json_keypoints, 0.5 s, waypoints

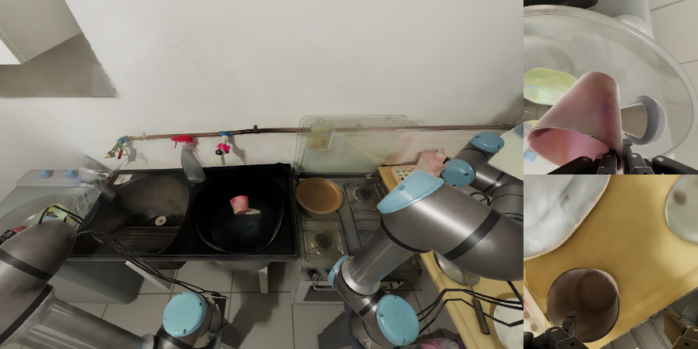R 450 -635 220, 8 -8 -99, -84 53 -11, 87. L 217 1127 157, 36 58 -73, -92 34 -18, 8. Camera -106 58 970, 66 4 -75, 3 -100 -2
{"right": {"points": [440.5, -625.4, 339.2, 494.9, -663.3, 225.7, 404.9, -606.6, 214.1]}, "left": {"points": [174.3, 1057.5, 244.5, 204.2, 1131.9, 154.1, 229.8, 1122.3, 159.0]}}

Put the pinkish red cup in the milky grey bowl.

{"right": {"points": [440.8, -624.0, 339.1, 495.2, -663.3, 226.0, 404.7, -606.4, 213.9]}, "left": {"points": [169.2, 1056.2, 203.0, 203.2, 1129.1, 113.3, 221.8, 1122.1, 117.0]}}
